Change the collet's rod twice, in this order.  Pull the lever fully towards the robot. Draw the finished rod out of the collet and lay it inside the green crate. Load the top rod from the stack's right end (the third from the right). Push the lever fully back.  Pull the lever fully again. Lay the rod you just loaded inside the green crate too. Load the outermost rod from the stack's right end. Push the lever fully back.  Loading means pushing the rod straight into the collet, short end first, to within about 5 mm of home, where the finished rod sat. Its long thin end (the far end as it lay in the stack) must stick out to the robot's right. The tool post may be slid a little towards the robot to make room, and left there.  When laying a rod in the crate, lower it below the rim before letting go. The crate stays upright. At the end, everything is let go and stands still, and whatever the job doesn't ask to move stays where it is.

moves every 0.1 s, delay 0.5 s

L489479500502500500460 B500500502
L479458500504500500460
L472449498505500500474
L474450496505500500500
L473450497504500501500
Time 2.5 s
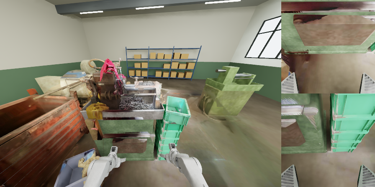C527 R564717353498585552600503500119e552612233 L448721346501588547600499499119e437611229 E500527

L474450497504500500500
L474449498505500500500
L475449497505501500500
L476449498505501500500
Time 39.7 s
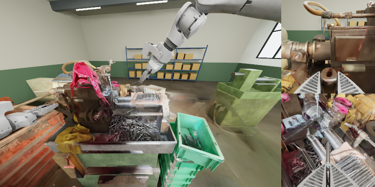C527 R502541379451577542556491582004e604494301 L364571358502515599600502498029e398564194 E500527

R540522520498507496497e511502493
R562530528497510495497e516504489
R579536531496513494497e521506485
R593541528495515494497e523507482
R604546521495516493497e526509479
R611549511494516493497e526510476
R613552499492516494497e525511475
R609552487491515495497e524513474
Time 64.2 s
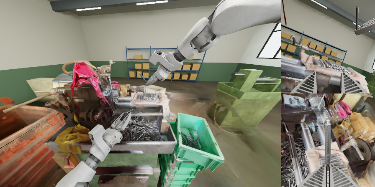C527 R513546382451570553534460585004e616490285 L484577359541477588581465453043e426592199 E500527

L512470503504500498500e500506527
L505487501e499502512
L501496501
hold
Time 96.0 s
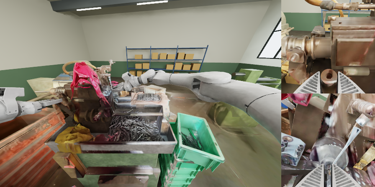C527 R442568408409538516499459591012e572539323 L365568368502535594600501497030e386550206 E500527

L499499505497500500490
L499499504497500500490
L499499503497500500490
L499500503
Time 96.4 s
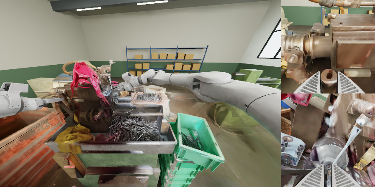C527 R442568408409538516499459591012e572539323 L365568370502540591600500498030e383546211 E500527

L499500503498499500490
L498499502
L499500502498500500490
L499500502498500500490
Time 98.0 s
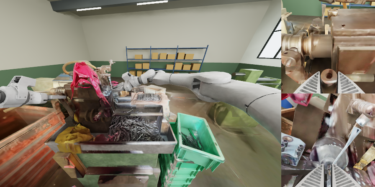C527 R442568408409538516499459591012e572539323 L365567375502549587600501498030e380538221 E500527

L498499499
L498499499
L498499500
L498499500
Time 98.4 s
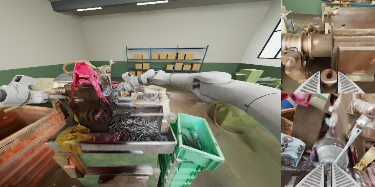C527 R442568408409538516499459591012e572539323 L365567376502551586600501497030e380539220 E500527

L498500494504499500490
L498501488507499500490
L498502484509500500490
L499502484509500500490
L499501489506500500490
L499502490505500499490
L499503489506500500490
L499503488506499500490
L499503489505499500490
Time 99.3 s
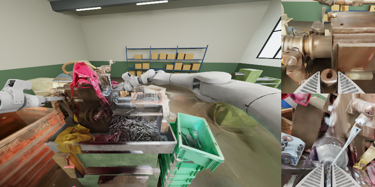C527 R442568408409538517500459591012e572539323 L364568371502541591600501498030e382545213 E500527

L500503490505500500490
L500503491505500500490
L499502492503500500490
L500502493503500500490
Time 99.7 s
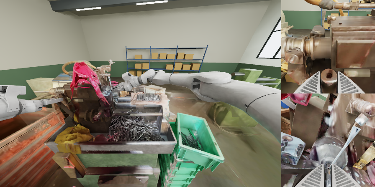C527 R442568408409538516500459591012e572539323 L364568367502534594600501498030e386550206 E500527

L500503494503500500490
L500502494503500500490
L500502494503500500490
L499503495
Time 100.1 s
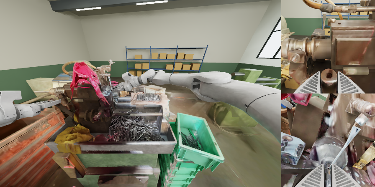C527 R442568408409538517500459591012e572539323 L364569365502528596600501498030e390555201 E500527

L499502495502499499490
L500502495502499500490
L500502496502500500490
L500502497
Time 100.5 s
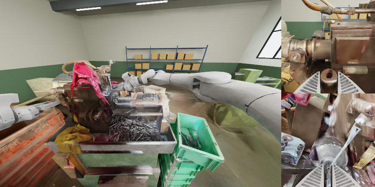C527 R442568408409538516500459591012e572539323 L364569363502523597600501498030e392557199 E500527

L500502497502500500490
L500502496
L500502496
L500502497501500499490
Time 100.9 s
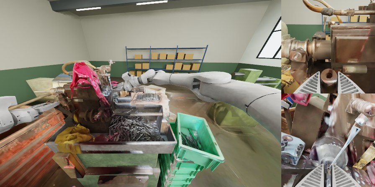C527 R442568408409538516500459591012e572539323 L364570361502521598600501498030e394559197 E500527

L500502497502500500490
L500502496
L500502496501500500490
L500502497502500500490
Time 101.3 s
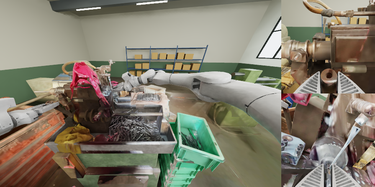C527 R442568408409538516500459591012e572539323 L364570360502519598600501498030e395560196 E500527

L500502497
L500502497
L500501498
L500501498
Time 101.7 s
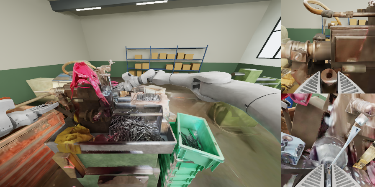C527 R442568408409538516500459591012e572539323 L364571359502517599600501498030e397562195 E500527

L500501499
L500501499
L500502498
L500502498
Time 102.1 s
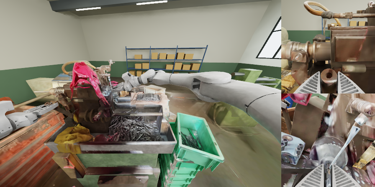C527 R442568408409538517500459591012e572539323 L364571359502515599600502498030e397562194 E500527

L500501499
hold
R498502502 L500502499
R497504503 L500502499
R496505502 L500501499
R496505500 L500501499
R496505500 L500502499
R496505500 L500502499
R497504500 L500501499
R497504500 L500501499
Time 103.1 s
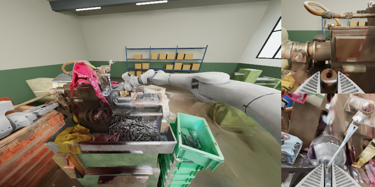C527 R442568409409538517500459591012e570539323 L364571359501515599600502498029e397562194 E500527

R497504500 L500501499
R497504499 L500502499
R497503499 L500502499
R497503499 L500501499
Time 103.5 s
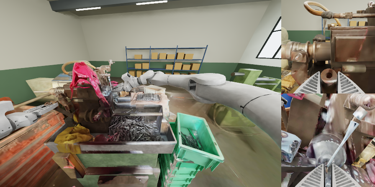C527 R441570410409538517500460591012e568541323 L364571359501515599600502498029e397562194 E500527

R497503499 L500501499
R497503499 L500502499
R497503499 L500502499
R497503499 L500501499
